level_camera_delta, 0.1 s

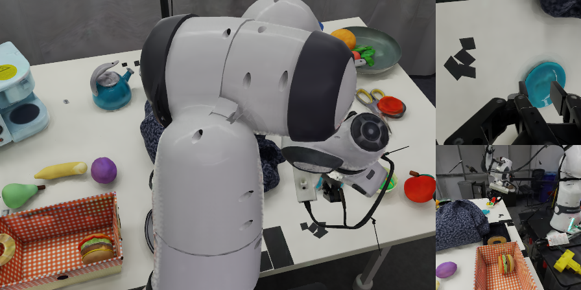R 249 857 648, -1 92 39, -10 -39 91, 33. Camera 965, 0 75 66, 100 0 0

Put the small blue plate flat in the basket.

R523510509504506502499
